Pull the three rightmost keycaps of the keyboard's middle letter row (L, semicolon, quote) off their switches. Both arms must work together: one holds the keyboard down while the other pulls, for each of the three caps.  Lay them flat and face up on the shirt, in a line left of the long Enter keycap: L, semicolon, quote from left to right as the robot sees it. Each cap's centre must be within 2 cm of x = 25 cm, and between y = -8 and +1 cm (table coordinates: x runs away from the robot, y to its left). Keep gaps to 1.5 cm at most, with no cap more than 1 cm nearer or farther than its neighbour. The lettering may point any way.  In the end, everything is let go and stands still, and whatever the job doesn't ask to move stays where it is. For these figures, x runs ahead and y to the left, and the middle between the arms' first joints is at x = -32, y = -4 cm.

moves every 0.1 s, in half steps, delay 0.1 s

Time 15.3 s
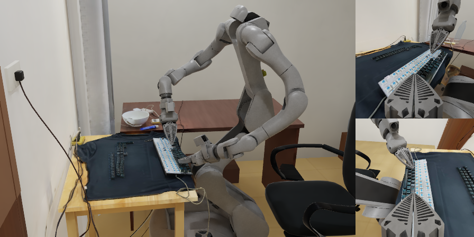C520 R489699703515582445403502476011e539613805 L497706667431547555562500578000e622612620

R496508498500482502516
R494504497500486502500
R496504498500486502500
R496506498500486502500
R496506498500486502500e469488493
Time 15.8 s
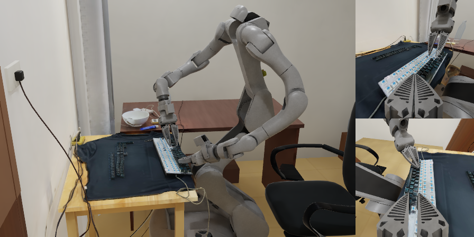C520 R490701703523582447407502463026e534613802 L497706667431547555562500578000e622612620

R496506498500484502500e466484494
R482498498500490504500
R488498497498490502500
R500504498500486500500
R500508498500484500500
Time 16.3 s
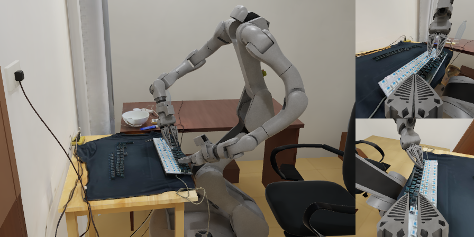C520 R491702702529582450412502453026e529612800 L497706667431547555562500578000e622612620

R498506498500484502500e469486489
R496504498500490502500e470482497
R482494496
R486496500
R494498499
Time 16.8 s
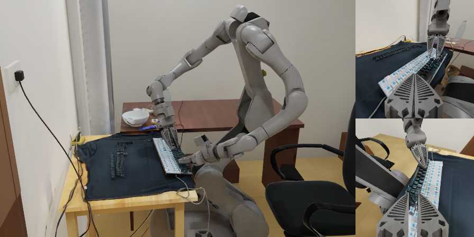C520 R491704702532582452416501446026e525610799 L497706667431547555562500578000e622612620

R496498500
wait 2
R496496498500514500500
R496494498500530500500
R500498504500536500500
R505502507502536500500
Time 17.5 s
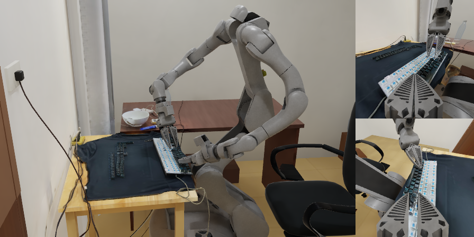C520 R489702701523581447408500461026e529610803 L497706667431547555562500578000e622612620

R505502507502536498500
R505502507500536498500
R505506507500536498500
R507508507502536498500
R508508505502536498500
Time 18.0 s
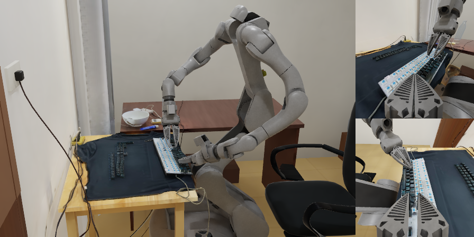C520 R488702701504581442400500493026e540610810 L497706667431547555562500578000e622612620

R510508505500536498500
R510512505500534498500
R512514505502534498500
R512510503502520498500
R516506500
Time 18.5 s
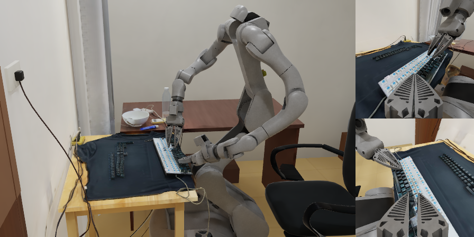C520 R489703702489582444402501521026e548612812 L497706667431547555562500578000e622612620

hold
hold
hold
R496500500
hold
hold
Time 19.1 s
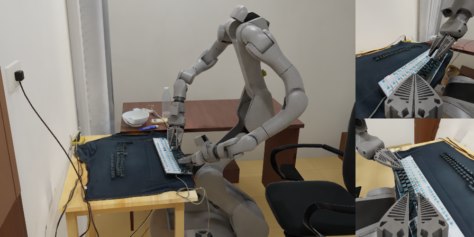C520 R490703702489582444402501521026e550612812 L497706667431547555562500578000e622612620

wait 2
R498504504 L500502498500500500505
R496506504
R496506502 L500502496
R498506500 L502504496
R500508498 L502506496
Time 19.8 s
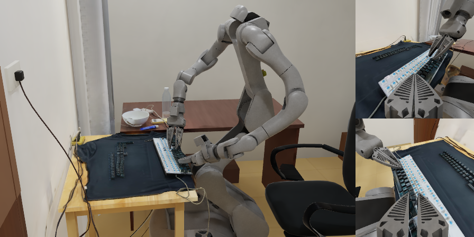C520 R489704703488582444402501522026e550613811 L497706667431547555562500578000e622612620

R502508498 L502506498
R506508497 L504506498
R508508497 L504508496
R508506497498500500496 L504508496
R506506497 L504508498
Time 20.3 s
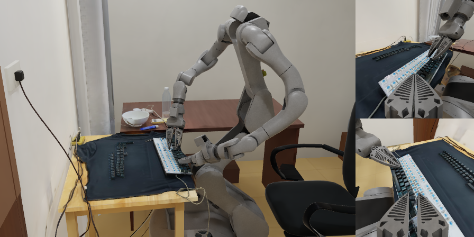C520 R489706702488582444402501522023e550613811 L498706667430546555562501578000e622612620

R504504498500500500490 L504508498
R502502498500498500490 L504506496
R502500498500498500492 L504506496
R502500498500498500493 L504508498
R502500498500500500495 L504508498
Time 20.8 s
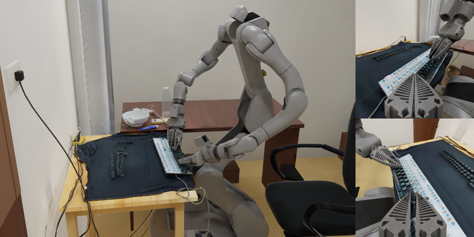C520 R489706702488582443402501522014e550613811 L498706667430546555562501578000e622612620

R502500498500500500495 L504506496
R502500500500498500505 L504506496
L504508498
L504508498
L504506498
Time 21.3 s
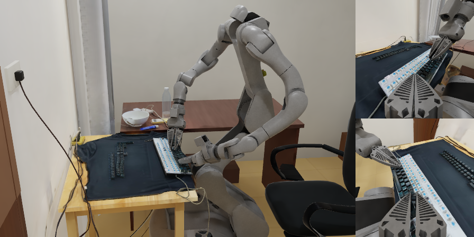C520 R489706702488582443402501522014e550613811 L498706667430546555562501578000e622612620

L504506496
L504508496
L504508498
L504506498
L504506496
L504508498
L504508498
L504506496
L504506496
R502498498 L504508498
R502496498 L504508498
R502494498 L504506498
R500492498 L504506496
R500490500 L504508498
R498488500 L504508498
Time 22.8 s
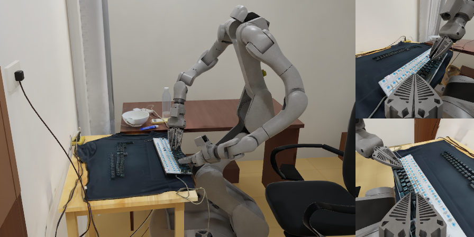C520 R490705702489582443402501521014e550613812 L498706667430546555562501578000e622612620

R494482499 L504506496
R494478499 L504506496
R494482501 L504508498
R490484501 L502506498
R486484500 L502504498
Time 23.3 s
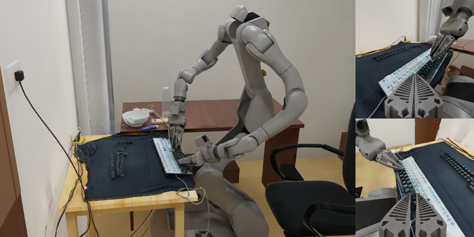C520 R491702702489582443402502521014e550612812 L498706667430546555562501578000e622612620

R486484500 L502504498
R488484501 L502504498
R490486501 L500504498
R490486501
R490488501 L500502498
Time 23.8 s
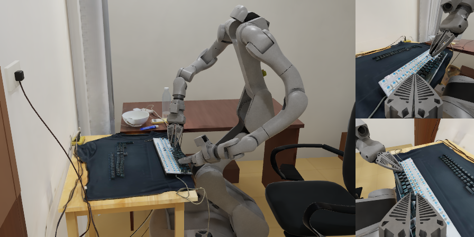C520 R489699702489582443402501521014e549612812 L498706667430546555562501578000e622612620

R490488501
R490488501
R490486499 L498500498
R490486499
R490488501
